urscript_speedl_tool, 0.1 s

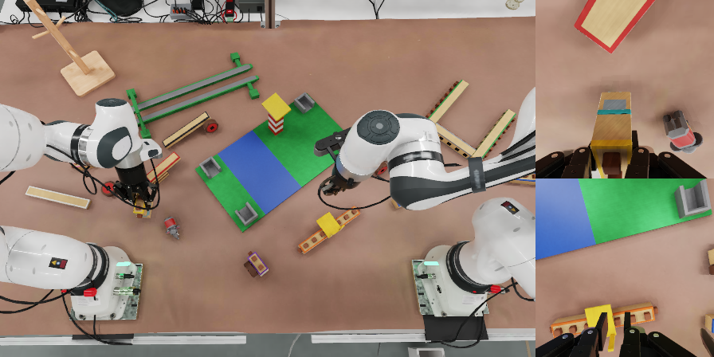R 190 852 289, 2 100 3, 90 -4 43, 22. L -404 966 275, -3 87 -50, 100 0 -6, 32. Camera 1036, -1 94 35, 100 1 0

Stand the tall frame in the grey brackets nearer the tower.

speedl(in_tool([0.244, 0.187, -0.084, -0.29, 0.07, 0.60]), a=5) # right
rq_move(192) # right
speedl(in_tool([0.000, 0.000, 0.000, 0.00, 0.00, 0.00]), a=5) # left
rq_move(254) # left
